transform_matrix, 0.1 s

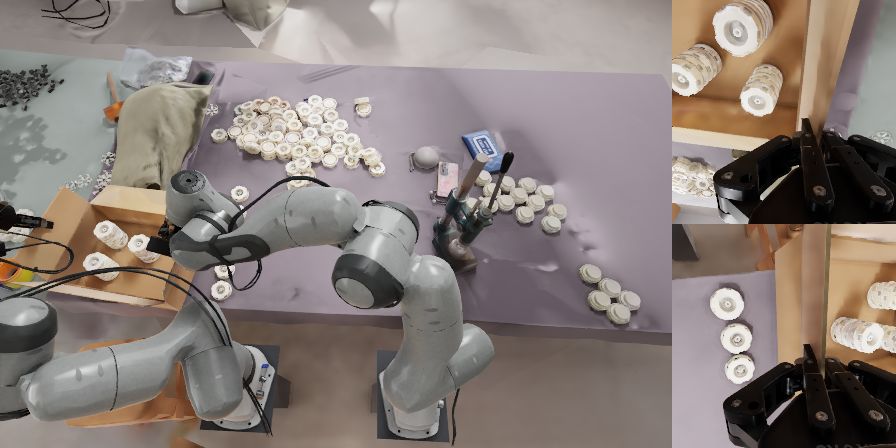R 300 425 227, -7 38 -92, 13 92 37, 4. L 351 831 243, 32 -16 -93, 10 99 -14, 4. Camera -89 -35 1171, 46 2 -89, 4 -100 0
right matrix: -0.990 0.126 -0.070 0.300 0.090 0.921 0.380 0.425 0.113 0.369 -0.922 0.227; gripper: 0.004
left matrix: -0.941 0.097 0.325 0.351 0.046 0.986 -0.161 0.831 -0.336 -0.137 -0.932 0.243; gripper: 0.004

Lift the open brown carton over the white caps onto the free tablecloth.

right matrix: -0.990 0.126 -0.071 0.298 0.090 0.919 0.383 0.425 0.113 0.373 -0.921 0.249; gripper: 0.000
left matrix: -0.940 0.099 0.327 0.349 0.047 0.985 -0.164 0.831 -0.338 -0.139 -0.931 0.265; gripper: 0.000
